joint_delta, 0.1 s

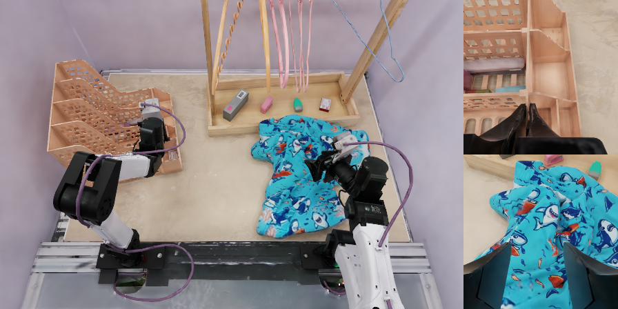R joints -9 32 22 -8 -35 -9, 254 -248 183, 86 45 -25, 46 -89 -1, 55. L joints -14 95 36 36 -25 -8, 423 269 92, 91 21 -35, 22 -98 -3, 2. Camera -159 6 953, 48 0 -88, 0 -100 0

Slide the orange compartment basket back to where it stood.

R502501499503502502501 L507521536475522490498
